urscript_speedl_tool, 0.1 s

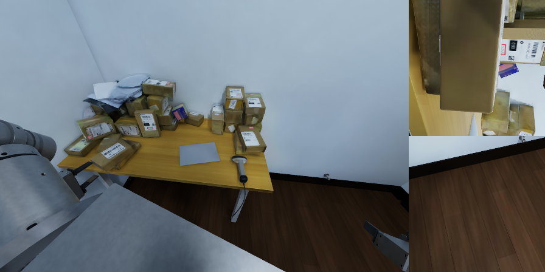R 583 527 137, 34 62 71, 90 -1 -43, 78. L -551 571 406, 25 19 95, 5 -98 18, 78. Base. Head 24 40. Camera 645, 0 65 76, 100 0 0

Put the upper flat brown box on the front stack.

speedl(in_tool([0.000, 0.000, 0.000, 0.00, 0.00, 0.00]), a=5) # right
rq_move(0) # right
speedl(in_tool([0.044, 0.011, 0.071, -0.01, -0.12, -0.03]), a=5) # left
rq_move(1) # left
set_base([0.000, 0.000, 0.00])
set_head([0.00, 0.00])
